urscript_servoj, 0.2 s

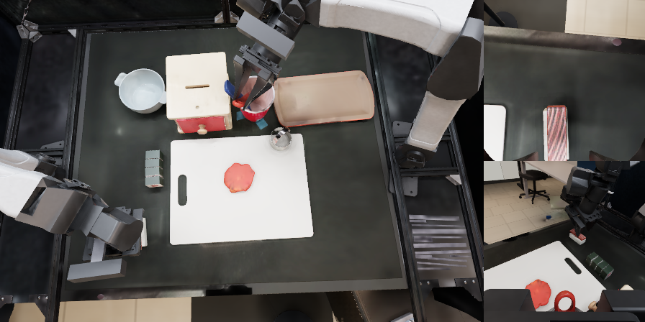R joints -18 111 99 -61 -67 -76, 94 -37 194, -72 58 -38, 60 80 8, 20. L joints -41 84 54 -51 18 56, -137 247 54, -35 1 -94, -7 100 3, 62. Camera -165 -30 735, 24 0 -97, -6 -100 -1
servoj([-0.3191, 1.9363, 1.7307, -1.0614, -1.1659, -1.3302]) # right
rq_move(187) # right
servoj([-0.7223, 1.4581, 0.9460, -0.8852, 0.3184, 0.9712]) # left
rq_move(43) # left

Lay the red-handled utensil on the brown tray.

servoj([-0.3116, 1.9006, 1.8497, -1.1730, -1.1257, -1.2604]) # right
rq_move(255) # right
servoj([-0.7364, 1.4788, 0.9277, -0.8026, 0.3129, 0.9571]) # left
